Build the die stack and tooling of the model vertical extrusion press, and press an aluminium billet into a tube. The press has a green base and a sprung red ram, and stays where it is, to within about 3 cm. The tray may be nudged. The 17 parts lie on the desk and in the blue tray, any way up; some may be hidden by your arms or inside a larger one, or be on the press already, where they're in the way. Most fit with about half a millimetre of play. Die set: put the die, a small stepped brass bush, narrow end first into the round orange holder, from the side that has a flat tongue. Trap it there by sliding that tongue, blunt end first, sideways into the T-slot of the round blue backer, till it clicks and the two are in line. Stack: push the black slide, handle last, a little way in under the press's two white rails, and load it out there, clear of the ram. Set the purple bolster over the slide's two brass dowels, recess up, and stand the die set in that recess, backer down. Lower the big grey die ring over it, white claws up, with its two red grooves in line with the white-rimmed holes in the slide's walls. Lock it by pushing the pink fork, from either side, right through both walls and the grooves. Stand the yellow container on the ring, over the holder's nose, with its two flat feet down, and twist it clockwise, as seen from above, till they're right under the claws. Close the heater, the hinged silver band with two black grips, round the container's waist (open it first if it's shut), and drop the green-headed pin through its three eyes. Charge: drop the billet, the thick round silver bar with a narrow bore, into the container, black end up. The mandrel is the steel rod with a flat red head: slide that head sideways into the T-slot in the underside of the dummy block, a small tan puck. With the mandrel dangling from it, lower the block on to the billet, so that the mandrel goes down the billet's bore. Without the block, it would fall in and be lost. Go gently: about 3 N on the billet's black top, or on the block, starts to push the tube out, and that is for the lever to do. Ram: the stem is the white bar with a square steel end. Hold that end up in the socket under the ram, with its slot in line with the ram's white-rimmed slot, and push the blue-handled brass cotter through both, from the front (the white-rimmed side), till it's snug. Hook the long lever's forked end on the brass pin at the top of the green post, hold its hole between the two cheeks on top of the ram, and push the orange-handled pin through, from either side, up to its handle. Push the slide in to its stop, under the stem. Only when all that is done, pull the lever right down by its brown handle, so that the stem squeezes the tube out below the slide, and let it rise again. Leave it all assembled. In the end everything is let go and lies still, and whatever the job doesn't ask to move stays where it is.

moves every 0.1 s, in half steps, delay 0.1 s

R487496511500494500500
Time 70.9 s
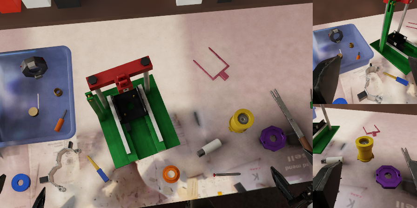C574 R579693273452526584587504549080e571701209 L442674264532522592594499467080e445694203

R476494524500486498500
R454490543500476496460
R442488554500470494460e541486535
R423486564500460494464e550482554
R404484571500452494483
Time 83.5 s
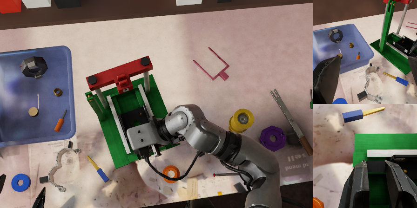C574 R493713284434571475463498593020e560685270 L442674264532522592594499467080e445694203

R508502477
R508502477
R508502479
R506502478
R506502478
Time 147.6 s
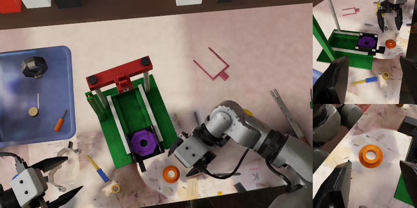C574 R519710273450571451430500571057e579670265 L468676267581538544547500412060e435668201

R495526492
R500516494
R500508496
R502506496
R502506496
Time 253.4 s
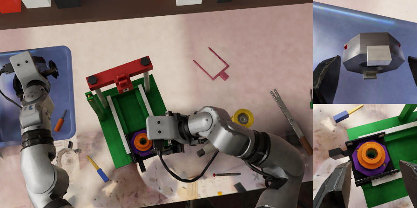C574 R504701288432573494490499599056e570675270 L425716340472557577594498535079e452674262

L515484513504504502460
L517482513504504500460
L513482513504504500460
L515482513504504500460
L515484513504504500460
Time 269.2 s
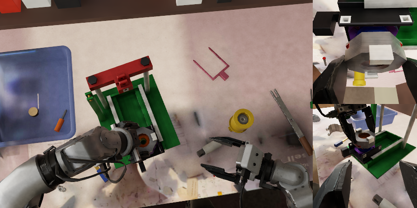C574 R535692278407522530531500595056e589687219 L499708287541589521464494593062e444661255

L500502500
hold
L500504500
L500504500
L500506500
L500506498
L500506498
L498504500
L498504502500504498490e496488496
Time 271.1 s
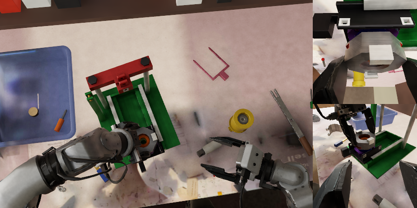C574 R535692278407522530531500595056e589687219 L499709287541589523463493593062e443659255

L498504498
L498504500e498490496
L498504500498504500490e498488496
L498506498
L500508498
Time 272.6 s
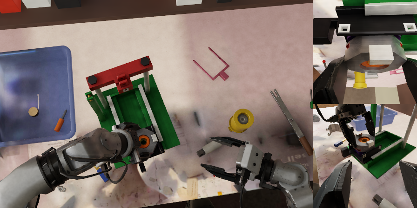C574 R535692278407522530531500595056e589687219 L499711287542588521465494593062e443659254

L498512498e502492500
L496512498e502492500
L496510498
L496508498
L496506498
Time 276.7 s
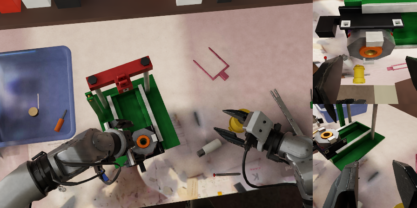C574 R544692299418536544547497588040e591683234 L496706286541588523464493593074e441654251

R566564624465540465500 L500496498
R563570615459540463500
R555574591461536463500
R549576568465532463500
R532578547474524472500
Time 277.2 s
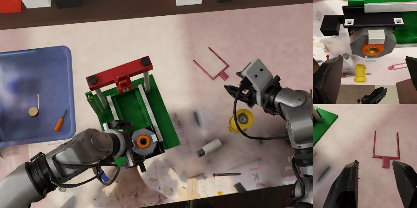C574 R554704325444566550568502573040e584677257 L496705286542588522465494593074e441654251

R519574540482518478500
R508560527491510487500
R502540522501504492500
R503516516504500494500
R499502512
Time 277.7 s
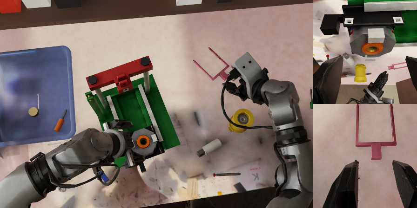C574 R555716329454575548574502568040e577678263 L496704286541588522465493593074e441654251

R503496508
R497490508
R497488508
R495488508
R495488508
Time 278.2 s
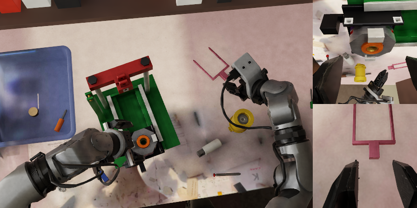C574 R556717329455575548574502567040e577678264 L496704286542588522465493593074e441654251

R495488508
R495488508
R495488508
R495488508
R498490506
R498494504
R498494504
R498494504
R498494504
R498494504
R498496504
R498496504
R498496504
R500496504
R500496504
R500496502
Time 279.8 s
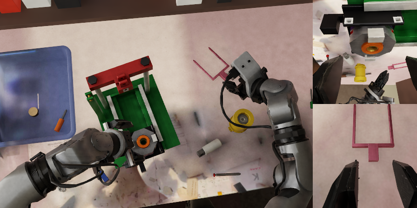C574 R556716330455575549574501567040e577678264 L496704286542588522465494593074e441654251

R500494502
R498494502
R500496502
R500496502
R500496502
R500496502
R498502504
R498506506
R495508508
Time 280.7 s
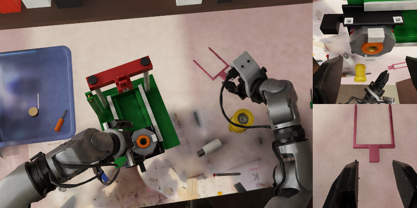C574 R555717330454575548573501568040e576678264 L496704286542588522465494593074e441654251

R495506510
R495506510
R497506510
R497506508
R497504508
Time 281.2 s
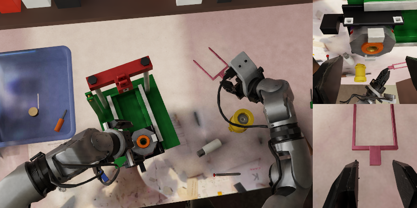C574 R554719331454575548574501568040e575679265 L496704286542588522465494593074e441654251

R495504508
R497504508
R497504508
R497504508
R495504508
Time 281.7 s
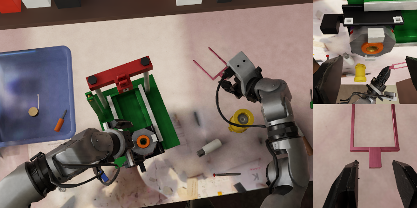C574 R554721332455575548574501568040e573680266 L496704286542588522465494593074e441654251

R495504508
R495504508
R496502506
R498500504
hold
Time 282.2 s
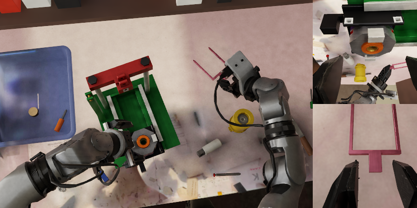C574 R553722333454574549574501568040e572680266 L496704286542588522465494593074e441654251

hold
R498498502500500500460
R498498502500500500460
R498500500500500500474
R500500500500500500487
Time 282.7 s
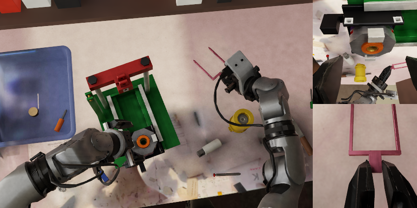C574 R553722333455574549574501568013e572680266 L496704286542588522465494593074e441654251

R498498500500500500487
R498498500500500500487
hold
hold
hold
hold
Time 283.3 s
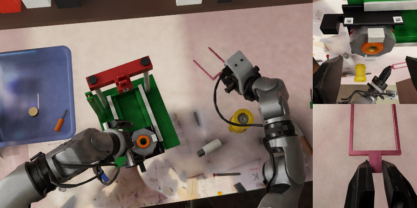C574 R553722333455575549574501568014e572680266 L496704286542588522465494593074e441654251

R500482500
R502466500
R500444500500496500490
R494428500500494500490
R485436489498484500490
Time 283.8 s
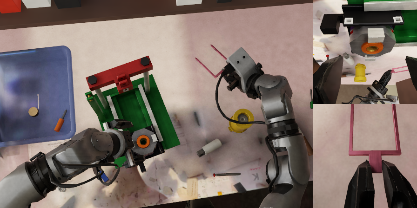C574 R554714334456575549573499568014e574677267 L496704286542588522465494593074e441654251

R478454476494476498490
R471472466494464498490
R467478461494458496490
R466482451498446498490
R464480445502440498490
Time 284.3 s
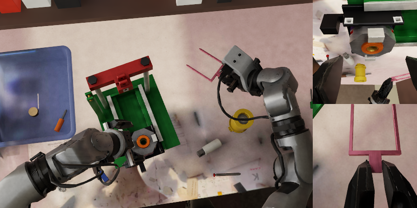C574 R547707327445577532553502585014e576672267 L496704286542588522465494593074e441654251

R467484439508436503490
R469490435507434507490
R473492434509434509490
R477492436509434511490
R483502436505436510490
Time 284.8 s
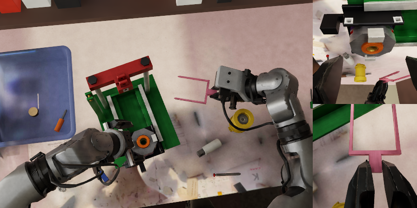C574 R541705314433574506506498600014e578673265 L496704286542588522465494593074e441654251

R487510441503440510490
R488526447498448506490
R494536453494456500490
R485536461492468497490
R479528466494478498490e494496506
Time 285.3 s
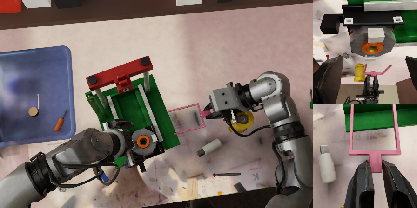C574 R537710303433571479469500595014e577676265 L496704286542588522465494593074e441654251

R472514476498488498490e502488504
R468504479498494502490
R475500490
R488496497
R496496502
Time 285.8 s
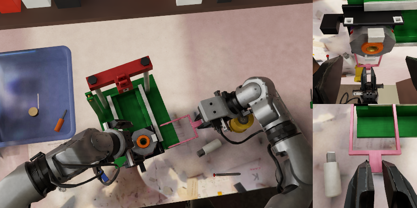C574 R532712299436572474463502593014e576675265 L496704286542588522465494593074e441654251

R496494502
R498496502
R498496502
R498496502
R500496502
R500496502
R500496502
R500496502
R500496502
R500496502
R500496502
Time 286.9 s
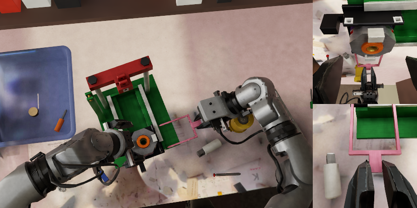C574 R532712299435572473463502593014e576675265 L496704286542588522465494593074e441654251

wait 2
R496498502
R492498499
R492498497
R490500497
R492500497498502498490
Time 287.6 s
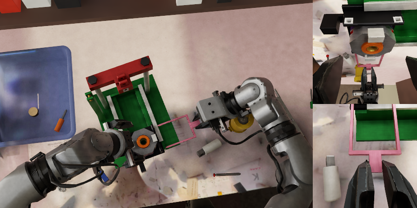C574 R531712299435571474464501593014e576675265 L496704286542588522465494593074e441654251

R492502495e504484502
R492502495e504482502
R496502496
R494502496
hold
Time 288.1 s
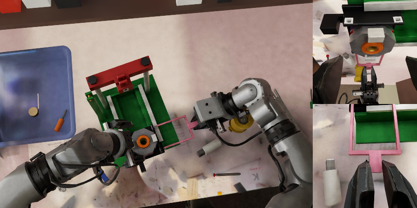C574 R530712299436572474465503594014e577673266 L496704286542588522465494593074e441654251

hold
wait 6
R498500500502500502490
R498498500
hold
hold
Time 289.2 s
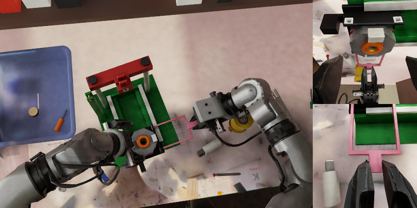C574 R529711299435572474464501593014e577673266 L496704286542588522465494593074e441654251

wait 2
R500502500
R498502500
R496502498
R496502498
R494502498
R496502498
R496502498
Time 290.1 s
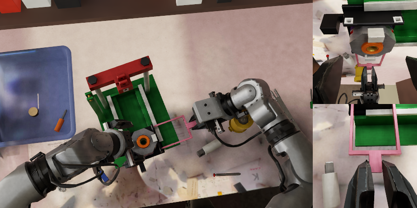C574 R529711299435572475464501593014e577673266 L496704286542588522465494593074e441654251

R494502498
R494502498e500488504
R494502496e500486504
R494504496
R494504498
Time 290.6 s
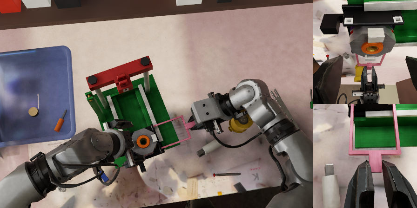C574 R528712298435571475465501594014e577671266 L496704286542588522465494593074e441654251

R496502500
hold
hold
hold
hold
hold
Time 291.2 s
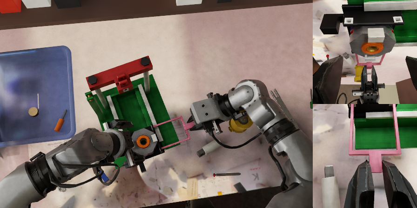C574 R527712298435571474464501593014e577671266 L496704286542588522465494593074e441654251

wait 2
R498500498
R496500498
R494500498
R496500498
R492500495
R486500495
R483500493
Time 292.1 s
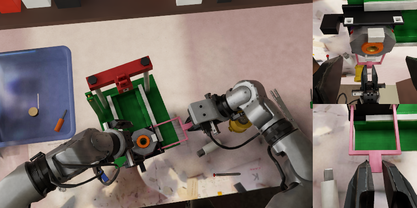C574 R526712297435571474464501593014e577671267 L496704286542588522465494593074e441654251

R483500493
R485500493
R485500493
R485500493
R485498493
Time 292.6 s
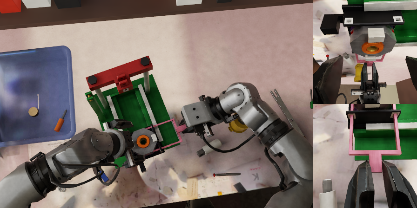C574 R522712296435571474464501593014e576671267 L496704286542588522465494593074e441654251

R485498493
R487500493
R490498495
R492498495
R490498495
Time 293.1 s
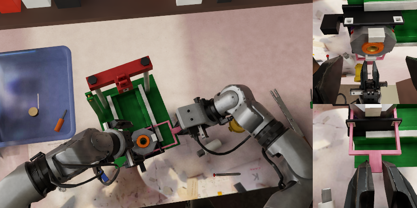C574 R520712295435572475464501593014e575671267 L496704286542588522465494593074e441654251

R490500495
R490500495
R492498495
R492498497
R492498497
